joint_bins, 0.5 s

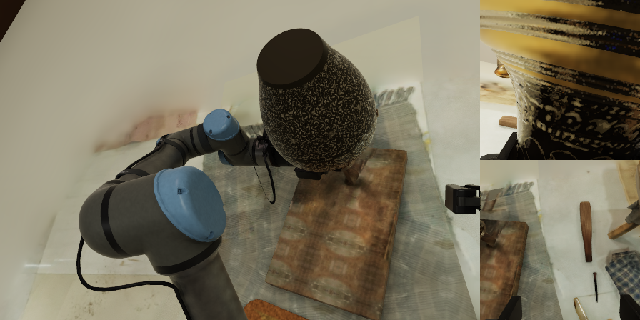R joints -74 -55 -111 -78 84 15, 378 -279 447, 47 0 -88, 0 -100 -1, 88. L joints -73 -129 -91 -141 17 169, 583 -6 176, -1 -100 3, -98 1 20, 87. Camera 153 -188 982, 40 45 -80, 21 -90 -39

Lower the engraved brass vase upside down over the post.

128 128 128 128 128 128 255 128 126 128 129 128 128 140
